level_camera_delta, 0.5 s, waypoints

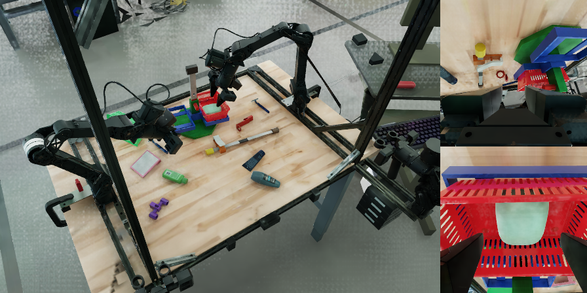R -23 932 1120, -39 91 -14, 37 1 -93, 66. L -167 890 879, 55 62 56, -60 -17 78, 29. Camera 1036, 0 74 67, 100 0 0

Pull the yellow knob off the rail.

R554432543494516504499 L603527530484511511505
